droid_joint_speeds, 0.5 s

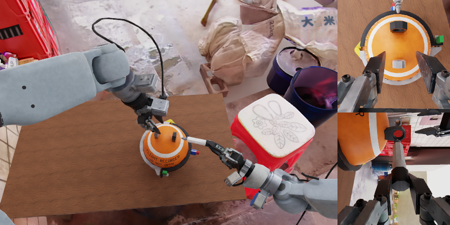R joints 40 20 -135 118 -27 -12 57, 389 -131 645, 66 75 2, -5 2 100, 22. L joints 109 63 -69 -95 -71 11 57, 438 35 704, -11 -37 -92, -96 28 0, 39. Camera 103 31 1381, 50 -4 -87, -8 -100 0

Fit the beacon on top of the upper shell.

[0.00, 0.01, 0.00, 0.00, 0.00, 0.00, 0.00, 1.00, 0.04, -0.08, 0.05, 0.03, 0.05, -0.10, 0.02, 0.60]
